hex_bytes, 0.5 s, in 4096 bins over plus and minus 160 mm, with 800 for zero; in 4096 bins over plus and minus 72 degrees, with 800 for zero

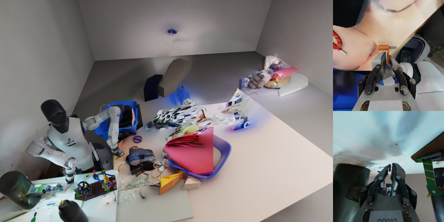R -926 1545 806, -18 90 -40, 91 0 -42, 8. L -568 1581 1175, 0 100 -1, -66 -1 -75, 5. Camera 1658, 0 62 78, 100 0 0

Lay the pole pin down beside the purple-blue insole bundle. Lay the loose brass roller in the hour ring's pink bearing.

800800800800800800FFF7BF7F280F7FE8047ABFFF
